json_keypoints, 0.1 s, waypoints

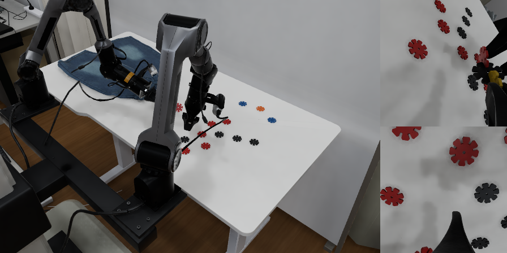R 289 -137 72, -8 21 -98, -83 -56 -5, 49. L 286 -14 91, 29 -85 -44, -53 -52 67, 2. Camera -344 -717 794, 56 51 -66, 67 -74 0
{"right": {"points": [299.1, -162.1, 188.8, 318.3, -118.0, 73.5, 260.7, -156.6, 70.0]}, "left": {"points": [251.0, 88.2, 144.2, 279.8, -19.5, 98.5, 291.3, -8.1, 84.0]}}

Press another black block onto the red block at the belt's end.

{"right": {"points": [271.1, -130.9, 159.5, 299.9, -115.1, 38.9, 237.8, -146.9, 40.1]}, "left": {"points": [230.1, 126.4, 152.6, 249.0, 16.0, 108.5, 263.7, 24.5, 97.9]}}
